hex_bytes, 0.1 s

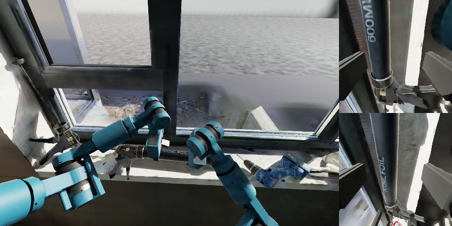R 98 588 484, -13 90 42, -10 41 -91, 72. L -52 587 507, 2 98 17, -10 18 -98, 72. Base. Camera 708, 0 59 81, 100 -1 0

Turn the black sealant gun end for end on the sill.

80080080080080080000080080080080080080000083C7EE800
